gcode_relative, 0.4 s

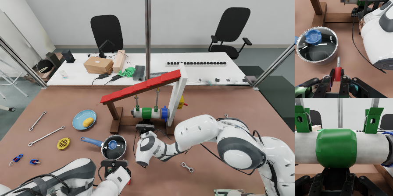R 516 11 95, 95 -6 -29, -7 -100 1, 41. L 169 148 171, 49 -3 -87, -4 -100 2, 15. Camera 69 1 930, 63 0 -78, 0 -100 0

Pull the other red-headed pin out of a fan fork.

T1 G91 G1 X0.0 Y0.0 Z0.0 A0.0 B0.0 C0.0 S1.2
T2 G91 G1 X-19.0 Y14.5 Z-40.1 A0.8 B0.4 C0.1 S0.1
